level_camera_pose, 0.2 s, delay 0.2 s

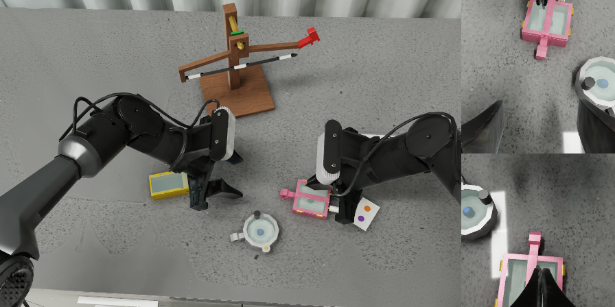R 115 653 288, -59 80 10, 17 0 98, 0. L -26 644 299, 65 76 -4, -6 -1 -100, 55. Camera 715, -4 88 47, 100 4 0
R529663322441580510517500598000 L494661325565576496494499400055

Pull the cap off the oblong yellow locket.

L466663327562578508514499401056
